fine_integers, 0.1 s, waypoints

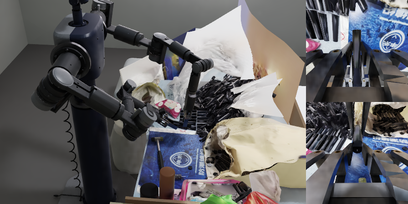R 454 16 90, 80 12 -59, 15 -99 0, 21. L 508 23 107, -12 -2 -99, 13 -99 0, 19. Camera 502 -1497 1273, -9 82 -56, 99 11 0
45419,1636,8985,-27291,-2002,-13945,2069,50825,2265,10692,31220,2012,-1960,1942

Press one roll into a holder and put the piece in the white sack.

45842,1570,8882,-27319,-1921,-14065,1727,50821,2398,10523,31250,2119,-1875,1569
